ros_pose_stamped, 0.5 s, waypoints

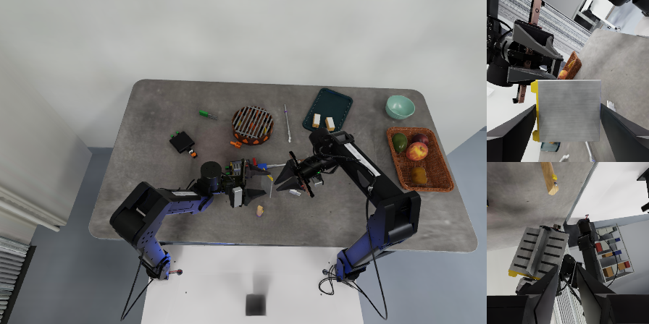R 225 -73 212, -31 82 -49, -95 -21 25, 20. L 249 -37 174, 9 -99 -9, -50 4 -87, 69. Camera -126 47 979, 49 -1 -87, 1 -100 2
right_pose: {position: {x: 0.2253, y: -0.0728, z: 0.2122}, orientation: {x: -0.631, y: 0.588, z: 0.452, w: 0.226}}
right_gripper: {position: 0.0204}
left_pose: {position: {x: 0.2494, y: -0.0368, z: 0.1744}, orientation: {x: 0.221, y: -0.706, z: 0.658, w: 0.141}}
left_gripper: {position: 0.0692}

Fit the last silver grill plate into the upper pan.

right_pose: {position: {x: 0.2255, y: -0.0730, z: 0.2119}, orientation: {x: -0.631, y: 0.588, z: 0.453, w: 0.226}}
right_gripper: {position: 0.0188}
left_pose: {position: {x: 0.2269, y: -0.0309, z: 0.1977}, orientation: {x: 0.116, y: -0.689, z: 0.706, w: 0.113}}
left_gripper: {position: 0.0285}
